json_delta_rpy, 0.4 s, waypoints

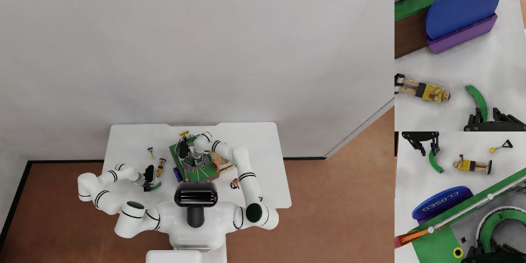R 370 30 124, 0 21 -98, 100 -2 0, 16. L 249 291 48, 1 -21 -98, -100 0 -1, 26. Camera -129 -25 1441, 48 2 -88, -1 -100 -2

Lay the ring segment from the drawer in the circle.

{"right": {"position": {"x": -1.0, "y": 5.5, "z": 0.9}, "rotation": {"roll": 0.5, "pitch": -0.4, "yaw": -2.9}, "grip": 0.25}, "left": {"position": {"x": 0.1, "y": 0.2, "z": 0.2}, "grip": 0.42}}
